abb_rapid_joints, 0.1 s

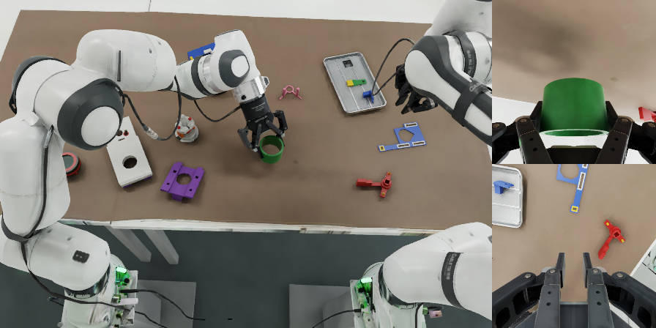R joints 21 -33 -16 -140 -9 108 77, 385 -384 246, 1 0 -100, -91 -41 0, 24. L joints -18 28 -27 -107 -34 113 -54, 343 -68 63, -60 -38 -70, 54 -84 0, 70. Camera -181 9 1031, 44 0 -90, 3 -100 2
T_ROB_R: MoveAbsJ [21.0,-33.4,-15.8,-139.5,-9.2,107.7,77.4], vmax, fine, tool0;
T_ROB_R: g_MoveTo 23.7;
T_ROB_L: MoveAbsJ [-18.3,27.6,-26.6,-107.3,-33.9,113.0,-54.1], vmax, fine, tool0;
T_ROB_L: g_MoveTo 69.7;

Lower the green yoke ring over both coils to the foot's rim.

T_ROB_R: g_MoveTo 24.0;
T_ROB_L: MoveAbsJ [-12.5,17.0,-25.6,-114.2,-37.1,108.5,-51.8], vmax, fine, tool0;
T_ROB_L: g_MoveTo 29.3;
